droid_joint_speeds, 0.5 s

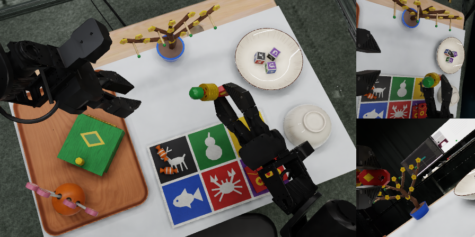R joints 20 -37 31 -116 -148 -4 21, 403 -65 164, 87 50 0, -31 54 -78, 28. L joints -72 70 -71 -128 72 62 -17, 376 134 220, 15 -48 -86, -91 -41 8, 32. Camera 150 39 877, 26 0 -96, -1 -100 0

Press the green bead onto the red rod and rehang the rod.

[-0.06, -0.02, 0.20, -0.03, 0.88, -0.46, -0.05, 1.00, 0.04, 0.17, -0.05, -0.01, -0.38, 0.02, -0.32, 0.71]
